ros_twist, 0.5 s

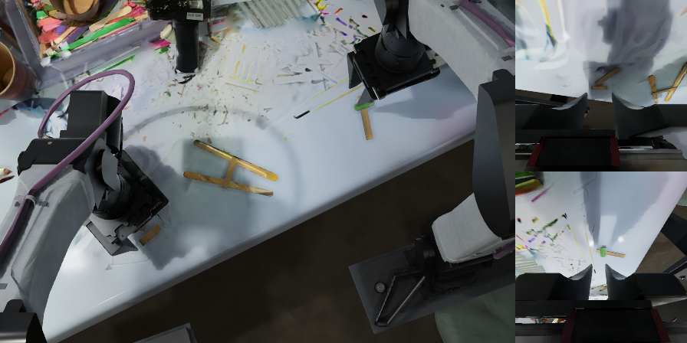R 266 -217 43, 1 0 -100, -100 -6 -1, 26. L 182 139 27, -1 0 -100, 39 -92 0, 51. Camera -1 -1 853, 24 -4 -97, -33 -94 -4

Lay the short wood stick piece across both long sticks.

right_twist: {linear: {x: -0.001, y: 0.000, z: -0.013}, angular: {x: 0.00, y: 0.01, z: 0.01}}
right_gripper: {position: 0.027}
left_twist: {linear: {x: 0.001, y: 0.001, z: 0.000}, angular: {x: 0.00, y: 0.00, z: 0.01}}
left_gripper: {position: 0.052}
